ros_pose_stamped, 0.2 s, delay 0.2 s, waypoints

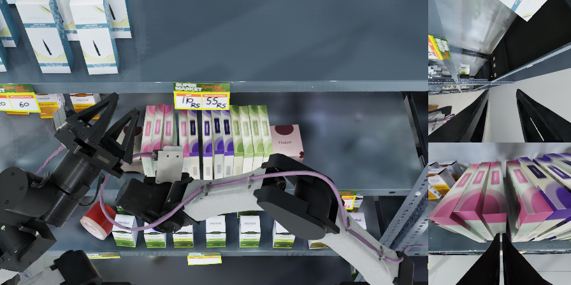R 280 141 78, 88 2 -47, -1 -100 -5, 3. L 145 179 477, 71 -57 41, -9 51 86, 43. Camera -340 44 1103, 56 0 -83, 0 -100 0
right_pose: {position: {x: 0.2797, y: 0.1415, z: 0.0784}, orientation: {x: -0.858, y: 0.016, z: -0.513, w: 0.019}}
right_gripper: {position: 0.0031}
left_pose: {position: {x: 0.1447, y: 0.1794, z: 0.4774}, orientation: {x: 0.443, y: 0.316, z: 0.227, w: 0.808}}
left_gripper: {position: 0.0425}

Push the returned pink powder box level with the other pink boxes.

right_pose: {position: {x: 0.2537, y: 0.1383, z: 0.0687}, orientation: {x: -0.867, y: 0.001, z: -0.498, w: 0.014}}
right_gripper: {position: 0.0053}
left_pose: {position: {x: 0.1454, y: 0.1802, z: 0.4774}, orientation: {x: 0.442, y: 0.318, z: 0.228, w: 0.807}}
